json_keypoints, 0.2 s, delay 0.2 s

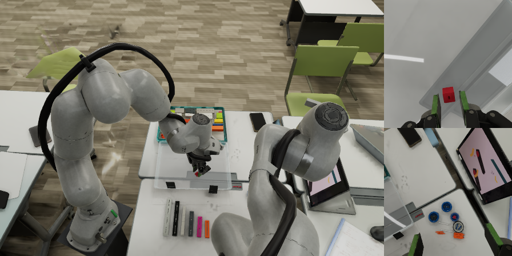R 345 -353 395, 47 3 -88, 1 -100 -2, 87. L 347 7 34, -4 1 -100, -43 -90 0, 30. Camera -315 -249 1109, 62 27 -74, 39 -92 0
{"right": {"points": [288.3, -356.0, 500.9, 344.5, -299.1, 396.5, 345.9, -406.5, 394.1]}, "left": {"points": [351.3, 4.9, 153.5, 336.5, -16.1, 33.7, 357.8, 29.3, 33.5]}}

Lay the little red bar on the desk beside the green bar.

{"right": {"points": [288.3, -356.0, 500.9, 344.5, -299.1, 396.5, 345.9, -406.6, 394.1]}, "left": {"points": [351.6, 5.2, 142.3, 337.9, -14.4, 22.4, 357.9, 28.1, 22.4]}}
